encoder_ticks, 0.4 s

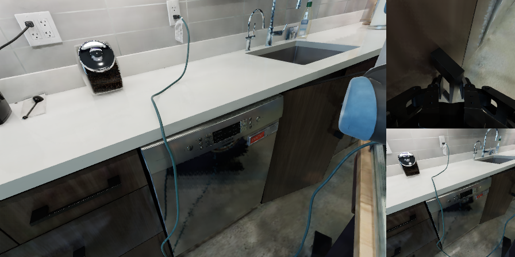R joints -276 -27 109 -215 -77 -14, 117 -680 -225, 15 -68 -72, -98 -22 1, 26. Camera 236 441 285, 53 -65 -55, -81 -59 -9
-1091,1745,3293,-401,1167,1889,26

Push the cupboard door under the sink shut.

-1066,1773,3249,-411,1168,1905,26
